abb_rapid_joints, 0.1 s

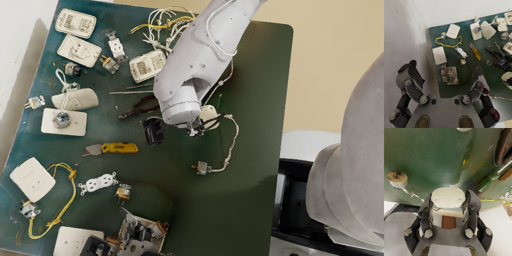R joints -10 -72 -20 -76 4 33 68, 355 -88 58, -14 -9 -99, 50 -87 0, 73. L joints 89 -84 -93 -126 78 -7 -65, 456 241 265, 79 -12 -60, -17 -99 -2, 121. Camera 308 160 944, 6 -25 -97, -97 -23 0
T_ROB_R: MoveAbsJ [-9.6,-72.3,-20.1,-76.2,4.3,32.6,67.5], vmax, fine, tool0;
T_ROB_R: g_MoveTo 72.7;
T_ROB_L: MoveAbsJ [88.7,-83.6,-92.6,-126.3,77.9,-7.3,-64.8], vmax, fine, tool0;
T_ROB_L: g_MoveTo 120.6;

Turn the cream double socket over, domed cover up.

T_ROB_R: MoveAbsJ [-7.2,-62.8,-19.0,-91.5,1.4,36.9,60.4], vmax, fine, tool0;
T_ROB_R: g_MoveTo 65.8;
